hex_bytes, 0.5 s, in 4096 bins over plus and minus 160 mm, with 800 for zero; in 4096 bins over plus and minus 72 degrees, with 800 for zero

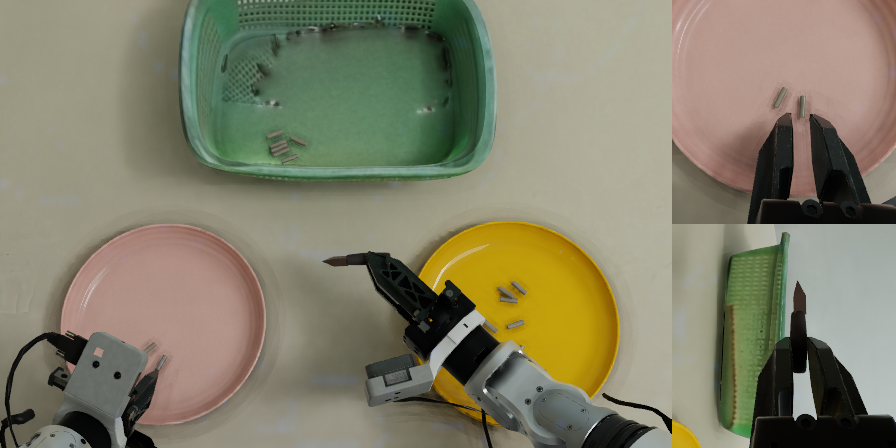R 35 828 221, -70 5 71, -1 -100 6, 11. L -179 889 133, 30 73 61, 90 1 -44, 13. Camera 927, 0 95 30, 100 0 0

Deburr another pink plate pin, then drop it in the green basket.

800800800800800800FFF8007F7808800800800D95
